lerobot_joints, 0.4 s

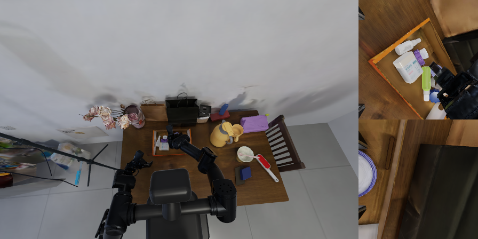R joints -39 -3 61 -54 -69 37 -58, 516 -41 29, 53 -21 -82, 6 -96 29, 80. L joints 30 24 0 -138 -8 54 -41, 320 198 146, 51 -46 -72, -67 -74 0, 107. Camera 79 -47 1308, 42 -2 -91, -9 -100 -2
{"right_j1.pos": -39.3, "right_j2.pos": -2.9, "right_j3.pos": 61.3, "right_j4.pos": -54.3, "right_j5.pos": -69.1, "right_j6.pos": 36.6, "right_j7.pos": -58.3, "right_grip.pos": 75, "left_j1.pos": 29.6, "left_j2.pos": 24.3, "left_j3.pos": -0.4, "left_j4.pos": -137.9, "left_j5.pos": -8.2, "left_j6.pos": 54.2, "left_j7.pos": -41.1, "left_grip.pos": 100}

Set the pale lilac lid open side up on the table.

{"right_j1.pos": -39.3, "right_j2.pos": -2.7, "right_j3.pos": 61.5, "right_j4.pos": -53.9, "right_j5.pos": -68.9, "right_j6.pos": 36.3, "right_j7.pos": -58.0, "right_grip.pos": 69, "left_j1.pos": 29.6, "left_j2.pos": 24.3, "left_j3.pos": -0.4, "left_j4.pos": -137.9, "left_j5.pos": -8.2, "left_j6.pos": 54.2, "left_j7.pos": -41.1, "left_grip.pos": 100}
